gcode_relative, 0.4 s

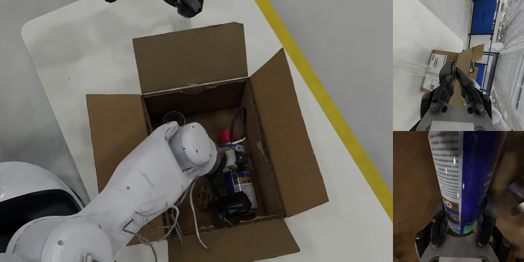R 525 -154 31, 49 -20 -85, -82 24 -52, 69. L 583 157 224, 53 -78 -34, 13 -33 94, 0. Camera 336 -331 1052, 14 28 -95, 89 -45 0

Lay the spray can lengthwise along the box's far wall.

T1 G91 G1 X-0.1 Y0.5 Z1.2 A0.0 B0.0 C0.0 S28.9
